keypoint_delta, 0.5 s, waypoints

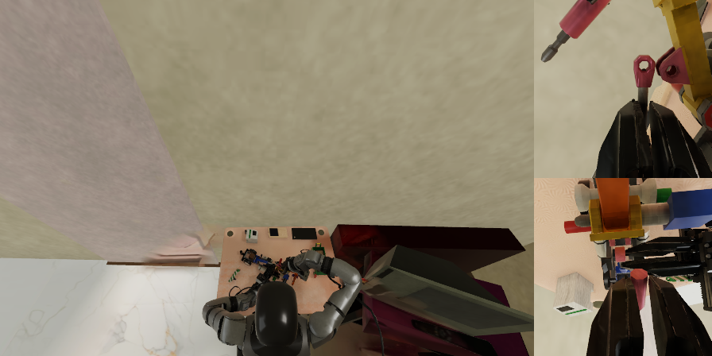R 98 1008 308, -42 89 16, -46 -5 -89, 9. L 56 1064 327, 61 -11 79, 41 89 -19, 5. Camera 1145, 2 77 64, 100 -2 0

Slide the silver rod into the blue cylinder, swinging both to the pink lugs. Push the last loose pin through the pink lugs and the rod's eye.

R500500500496499492504500509 L501505500499500500505508497
